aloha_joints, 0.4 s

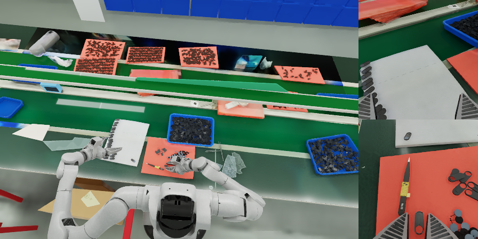R joints -69 -43 -42 -143 10 -64 31, 290 83 24, 15 65 -75, 97 -24 -1, 25. L joints 128 44 -59 -124 -35 39 -50, 368 436 151, 63 -36 -69, -49 -87 0, 119. Camera -132 5 1424, 49 2 -87, 8 -100 3
[2.229, 0.768, -1.027, -2.168, -0.610, 0.685, -0.876, 0.99, -1.198, -0.752, -0.737, -2.488, 0.176, -1.113, 0.538, 0.21]

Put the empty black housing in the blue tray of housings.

[2.229, 0.768, -1.027, -2.168, -0.610, 0.685, -0.876, 0.99, -1.188, -0.760, -0.757, -2.465, 0.171, -1.074, 0.531, 0.00]
